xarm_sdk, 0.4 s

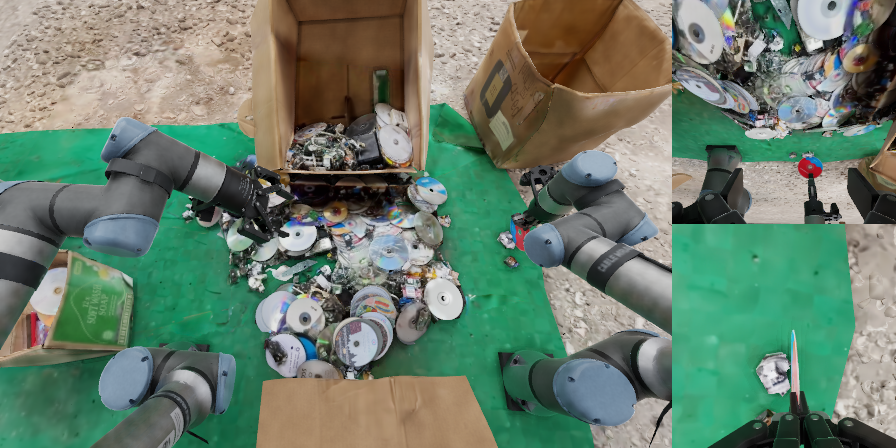R 408 -502 109, 2 -17 -99, 12 -98 17, 3. L 322 146 333, -3 -67 -74, 100 -4 -1, 87. Camera 63 31 895, 40 2 -92, 2 -100 -2
right.set_servo_cartesian([408.1, -501.9, 109.3, 170.2, -0.1, 6.9])
right.set_gripper_position(27)
left.set_servo_cartesian([322.4, 145.6, 332.8, -179.5, 42.0, 88.2])
left.set_gripper_position(844)

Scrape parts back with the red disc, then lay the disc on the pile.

right.set_servo_cartesian([391.8, -379.2, 109.7, 170.3, -0.1, 6.9])
right.set_gripper_position(2)
left.set_servo_cartesian([322.4, 145.5, 332.6, -179.4, 42.0, 88.2])
left.set_gripper_position(846)
